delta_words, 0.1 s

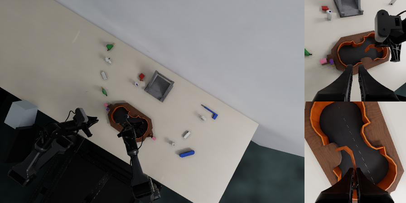R -141 1203 -54, -7 99 16, 87 -2 50, 3. L -320 1062 -13, 66 73 21, 54 -25 -80, 11. Camera 1314, -1 100 8, 100 1 0

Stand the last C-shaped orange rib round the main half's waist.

R left 13 down 9 away 4 ccw 4 close 3 L right 0 close 1
